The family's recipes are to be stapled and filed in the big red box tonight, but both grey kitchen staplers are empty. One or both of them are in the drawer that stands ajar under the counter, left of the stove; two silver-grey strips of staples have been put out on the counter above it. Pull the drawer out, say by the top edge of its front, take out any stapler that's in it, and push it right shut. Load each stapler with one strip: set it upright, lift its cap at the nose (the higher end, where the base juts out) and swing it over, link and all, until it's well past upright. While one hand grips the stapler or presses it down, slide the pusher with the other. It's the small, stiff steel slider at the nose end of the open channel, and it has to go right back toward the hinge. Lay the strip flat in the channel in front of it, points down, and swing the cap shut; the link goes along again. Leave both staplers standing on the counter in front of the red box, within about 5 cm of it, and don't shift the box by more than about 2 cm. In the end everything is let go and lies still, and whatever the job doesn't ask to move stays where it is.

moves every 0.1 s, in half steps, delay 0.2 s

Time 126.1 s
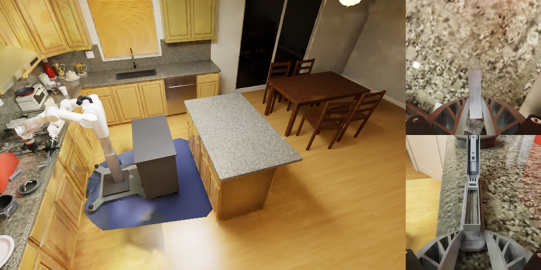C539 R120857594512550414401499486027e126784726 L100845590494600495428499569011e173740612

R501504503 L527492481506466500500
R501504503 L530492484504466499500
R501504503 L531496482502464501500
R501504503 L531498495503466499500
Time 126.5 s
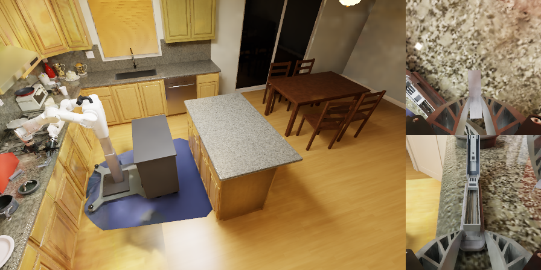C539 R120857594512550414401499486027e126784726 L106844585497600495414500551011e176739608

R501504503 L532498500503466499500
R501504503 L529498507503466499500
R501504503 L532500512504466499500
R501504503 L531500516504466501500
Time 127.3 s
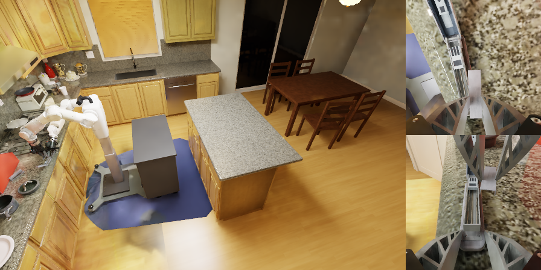C539 R120857594512550414401499486027e126784726 L118845587500600498400500504011e183732607

R501504503 L516502509502482501500
R501504503 L507506504502490501500
R501504503 L501510503
R501504503 L501514498499496502500
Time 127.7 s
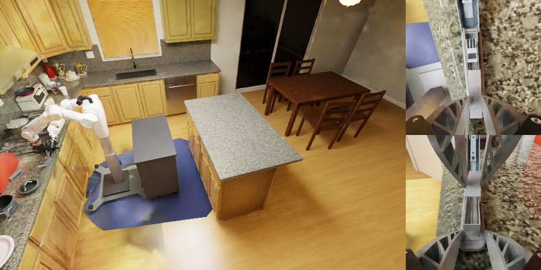C539 R120857594512550414401499486027e126784726 L122845588500600499400500492011e185731607

R501504503 L501516498
R501504503 L502514501
R501504503 L502508501
R501504503
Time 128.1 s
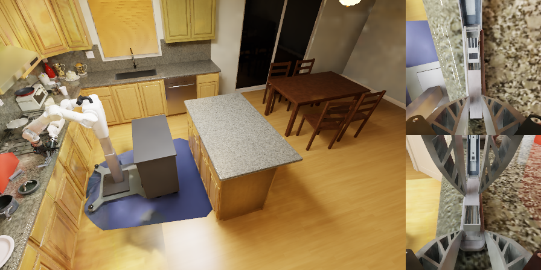C539 R120857594512550414401499486027e126784726 L122848588500600499401500490011e185732606

R501504503
R501504503
R501504503
R501504503
R501504503
R501504503
R501504503
R501504503 L500502500
R501504503 L501502498
R501504503 L503504499
R501504503 L502504501
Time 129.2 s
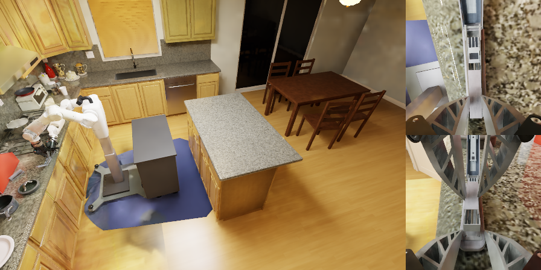C539 R120857594512550414401499486027e126784726 L122849588499600499401499489011e185732606

R501504503 L500504500
R501504503 L498504499
R501504503 L496504499
R501504503 L496502501
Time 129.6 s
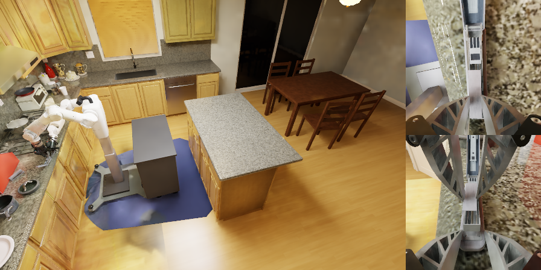C539 R120857594512550414401499486027e126784726 L122850588500600499401500489011e185732606

R501504503 L496502501
R501504503 L496502501
R501504503 L494502500
R501504503 L497502501
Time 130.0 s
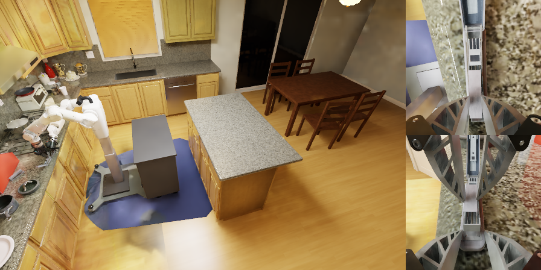C539 R120857594512550414401499486027e126784726 L122850588500600499401500489011e184733606

R501504503
R501504503 L499500504
R501504503 L501502503
R501504503
R501504503
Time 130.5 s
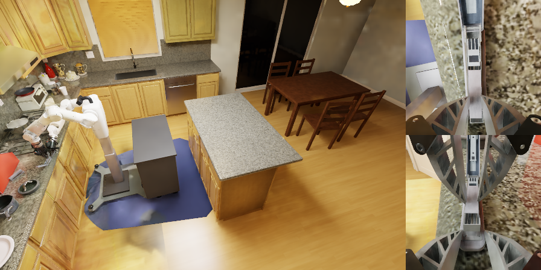C539 R120857594512550414401499486027e126784726 L122851588500600499401499489011e184733606

R501504503
R501504503
R501504503 L500500500
R501504503
R501504503
R501504503
R501504503
R501504503
R501504503
R501504503
R501504503
R501504503
R501504503
R501504503
R501504503 L500500500500500500514
R501504503
R501504503 L498500499500500500505
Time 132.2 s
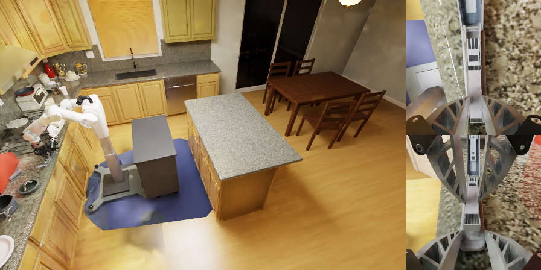C539 R120857594512550414401499486027e126784726 L122851588500600499401500489015e184733606

R501504503 L498498499
R501504503 L500466494500494500514
R501504503 L502434486502488501515
R501504503 L494448486501490503509
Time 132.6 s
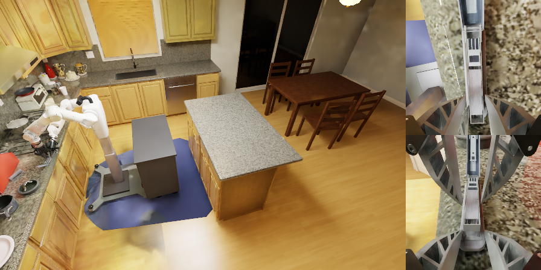C539 R120857594512550414401499486027e126784726 L122850588500600499401500489024e184733606

R501504503 L497482491
R501504503
R501504503
R501504503
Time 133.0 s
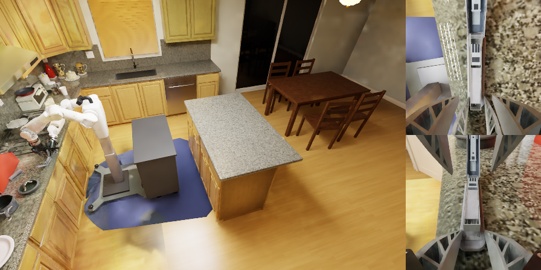C539 R120857594512550414401499486027e126784726 L122842586500600500401500484036e187731605

R501504503
R501504503
R501504503
R501504503
R501504503 L503502470
R501504503 L508506442
R501504503 L514510429
R501504503 L514510431
R501504503 L512508428
R501504503 L512508428
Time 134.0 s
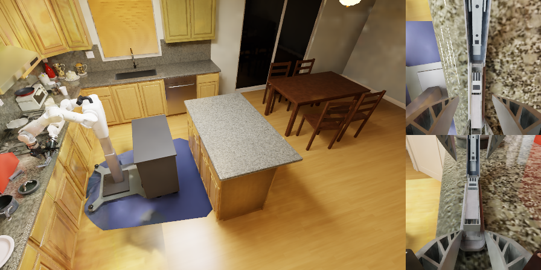C539 R120857594512550414401499486027e126784726 L124843574500600500401500484036e187734601

R501504503 L512510428
R501504503 L512510428
R501504503 L512510430
R501504503 L510510430
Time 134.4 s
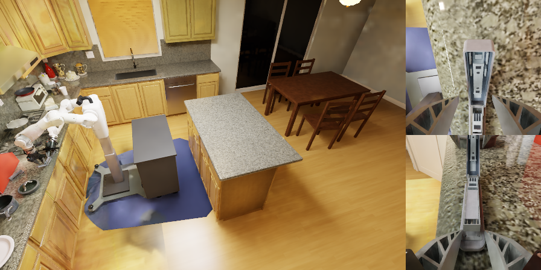C539 R120857594512550414401499486027e126784726 L126845561500600500401500484036e187739597

R501504503 L510510428
R501504503 L510508436
R501504503 L504506468500498500484
R501504503 L499506491500500500484
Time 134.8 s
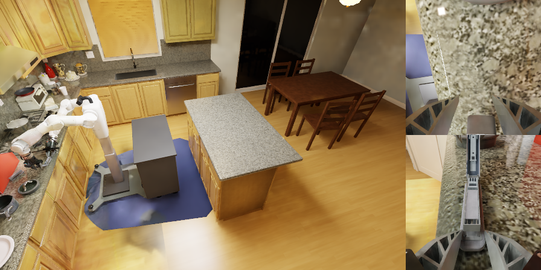C539 R120857594512550414401499486027e126784726 L129846547500600500401500484036e186747592

R501504503 L496506499500502500478
R501504503 L498506499500500500485
R501504503 L495490517499500502494
R501504503 L491476535
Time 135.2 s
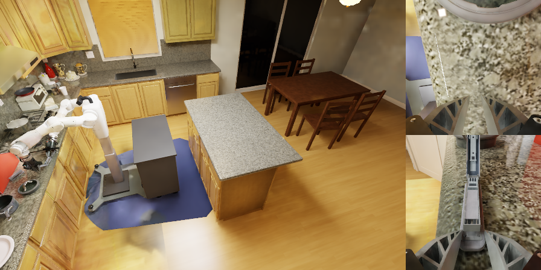C539 R120857594512550414401499486027e126784726 L130848543501600500401501483005e186748591

R501504503 L490454543
R501504503 L490444543
R501504503 L489444549
R501504503 L487448555
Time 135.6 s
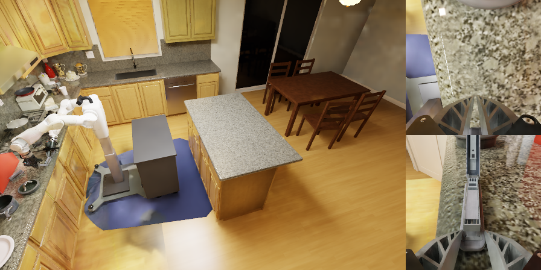C539 R120857594512550414401499486027e126784726 L129840550500600500401500483004e188742594

R501504503 L490462545
R501504503 L487474553
R501504503 L488482565
R501504503 L486482569
